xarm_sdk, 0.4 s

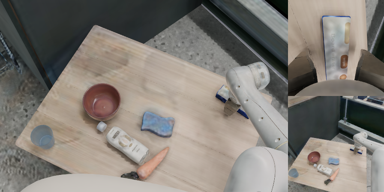R 712 -288 24, 18 -11 -98, 83 -51 20, 87. Camera 105 -13 1272, 42 6 -90, 13 -99 0
arm.set_servo_cartesian([711.8, -287.6, 24.1, 168.2, -0.2, 58.3])
arm.set_gripper_position(576)

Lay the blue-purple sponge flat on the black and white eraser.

arm.set_servo_cartesian([712.1, -288.3, 52.1, 168.2, -0.2, 58.4])
arm.set_gripper_position(583)
